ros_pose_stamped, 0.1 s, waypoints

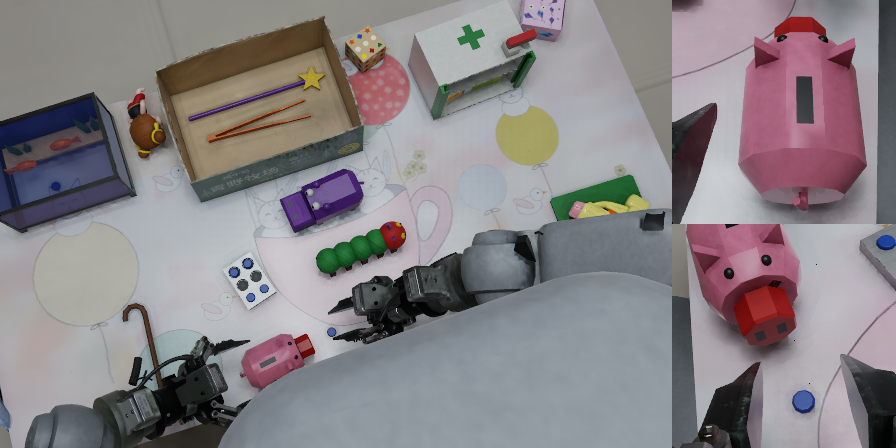R 199 0 79, 5 72 -70, 99 -11 -5, 38. L 175 132 88, 11 -79 -61, -99 -14 0, 80. Camera 99 33 1221, 21 -7 -97, -31 -95 0
right_pose: {position: {x: 0.1991, y: -0.0005, z: 0.0787}, orientation: {x: -0.694, y: -0.606, z: -0.275, w: 0.276}}
right_gripper: {position: 0.0381}
left_pose: {position: {x: 0.1745, y: 0.1321, z: 0.0882}, orientation: {x: 0.677, y: -0.588, z: 0.333, w: 0.290}}
left_gripper: {position: 0.0801}

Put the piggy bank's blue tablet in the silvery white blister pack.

right_pose: {position: {x: 0.1915, y: -0.0007, z: 0.0713}, orientation: {x: -0.743, y: -0.571, z: -0.260, w: 0.233}}
right_gripper: {position: 0.0288}
left_pose: {position: {x: 0.1759, y: 0.1334, z: 0.0895}, orientation: {x: 0.678, y: -0.587, z: 0.331, w: 0.292}}
left_gripper: {position: 0.0817}
